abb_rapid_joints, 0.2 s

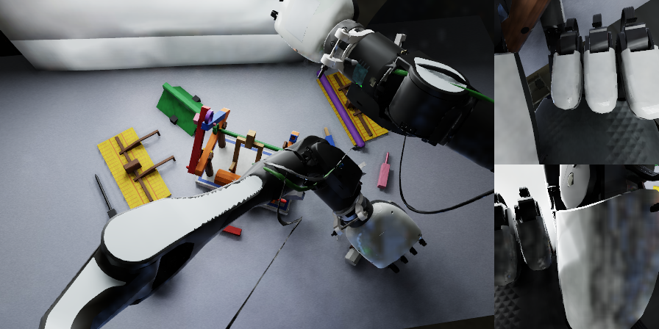R joints -1 -69 62 -68 -19 -47, 577 -102 271, 51 -18 -84, -69 -67 -27, 18, tips 23 95 79, 27 55 85, 23 74 8, 40 72 -2, 58 70 -13. L joints 25 -122 113 -65 67 -159, 345 -197 13, -1 0 -100, -69 -72 1, 26, tips 35 -97 69, 36 -49 77, 15 -76 6, 30 -74 -6, 46 -72 -18. Camera 166 40 744, 40 -2 -92, -6 -100 0
T_ROB_R: MoveAbsJ [-1.2,-68.7,62.0,-67.8,-19.3,-46.6], vmax, fine, tool0;
T_ROB_R: g_MoveTo 18.0;
T_ROB_R: Set_thumb [23.1,95.3,79.1];
T_ROB_R: Set_index [27.1,54.7,84.5];
T_ROB_R: Set_middle [23.1,74.4,8.0];
T_ROB_R: Set_ring [40.5,72.0,-2.3];
T_ROB_R: Set_little [57.7,69.6,-13.0];
T_ROB_L: MoveAbsJ [24.6,-122.3,113.3,-64.7,67.0,-158.5], vmax, fine, tool0;
T_ROB_L: g_MoveTo 26.4;
T_ROB_L: Set_thumb [34.5,-97.4,69.2];
T_ROB_L: Set_index [36.1,-49.1,76.7];
T_ROB_L: Set_middle [15.0,-75.9,5.8];
T_ROB_L: Set_ring [30.1,-74.2,-5.6];
T_ROB_L: Set_little [45.5,-72.4,-17.9];

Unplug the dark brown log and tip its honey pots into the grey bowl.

T_ROB_R: g_MoveTo 23.7;
T_ROB_R: Set_thumb [23.1,95.1,79.1];
T_ROB_R: Set_index [27.1,55.3,84.3];
T_ROB_L: MoveAbsJ [23.6,-121.7,112.8,-64.5,67.4,-159.4], vmax, fine, tool0;
T_ROB_L: g_MoveTo 0.3;
T_ROB_L: Set_middle [14.9,-75.9,5.7];
